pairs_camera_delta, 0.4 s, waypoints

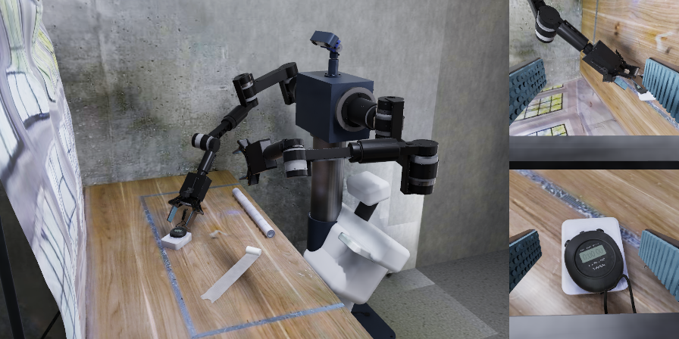R -287 206 1783, -37 88 -31, -85 -18 50, 83. L -54 -13 1607, -46 17 87, 24 97 -5, 82. Camera 880, 0 -94 -34

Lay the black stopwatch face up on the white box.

R: position x=-1 y=-16 z=-7 rotation rx=-0.2 ry=+0.0 rz=+0.1 grip=+2 | L: position x=+0 y=+0 z=+0 rotation rx=-0.2 ry=+0.1 rz=+0.4 grip=+3
